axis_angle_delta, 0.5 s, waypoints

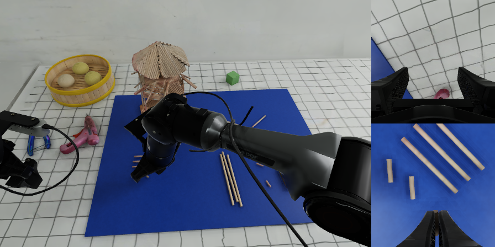R 319 123 46, 17 17 -97, 73 -68 0, 3. L 269 396 107, 11 -5 -99, 31 95 -2, 70. Camera 27 60 535, 66 -2 -75, -3 -100 0

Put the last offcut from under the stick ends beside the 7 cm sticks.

right position: 0.0 0.6 -2.2; rotation: 0.34 -0.01 0.94 1.6; gripper: 0.0
left position: 0.0 0.0 0.0; rotation: 0.92 0.24 -0.32 0.1
